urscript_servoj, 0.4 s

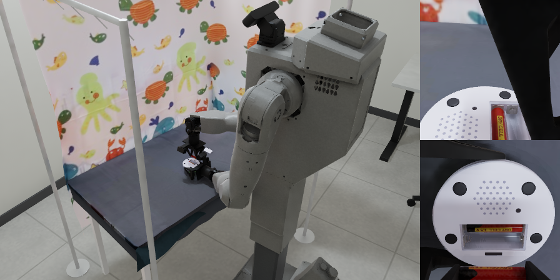R joints -18 -18 33 78 62 -32 83, 544 -129 79, 0 1 -100, 100 -9 0, 43. L joints 9 2 -53 -53 15 -28 -37, 541 -105 38, 98 -14 -11, -14 -99 2, 89. Torso joints -135. Base. Camera -483 1163 1309, 48 -67 -56, -81 -58 0
servoj([-0.3088, -0.3142, 0.5774, 1.3654, 1.0864, -0.5543, 1.4543]) # right
rq_move(132) # right
servoj([0.1530, 0.0291, -0.9232, -0.9294, 0.2692, -0.4933, -0.6371]) # left
rq_move(4) # left
set_torso([-0.135])
set_base([0.000, 0.000, 0.0000])

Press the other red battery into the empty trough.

servoj([-0.3106, -0.3124, 0.5809, 1.3434, 1.0760, -0.5542, 1.4326]) # right
rq_move(150) # right
servoj([0.1544, 0.0302, -0.9234, -0.9192, 0.2730, -0.5021, -0.6263]) # left
rq_move(21) # left
set_base([0.000, 0.000, -0.0002])
